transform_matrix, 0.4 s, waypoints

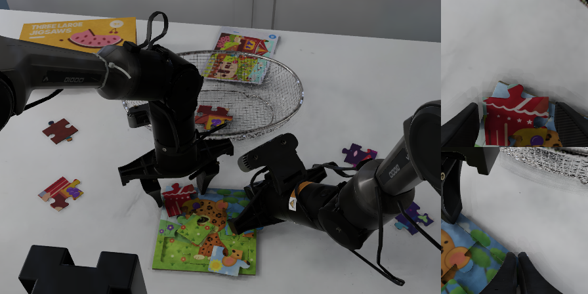R 341 -57 16, 55 54 -64, 70 -71 1, 3. L 325 55 18, 0 0 -100, 48 -88 0, 63. Camera -116 -72 616, 67 10 -74, 14 -99 0
right matrix: 0.448 0.705 0.550 0.341 0.458 -0.709 0.536 -0.057 0.767 0.012 -0.641 0.016; gripper: 0.003
left matrix: 0.879 0.476 0.000 0.325 0.476 -0.879 0.005 0.055 0.002 -0.004 -1.000 0.018; gripper: 0.063

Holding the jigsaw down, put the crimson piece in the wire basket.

right matrix: 0.477 0.699 0.533 0.336 0.468 -0.715 0.519 -0.063 0.744 0.002 -0.668 0.007; gripper: 0.002
left matrix: 0.879 0.476 -0.003 0.324 0.476 -0.879 0.005 0.055 0.000 -0.006 -1.000 0.017; gripper: 0.051
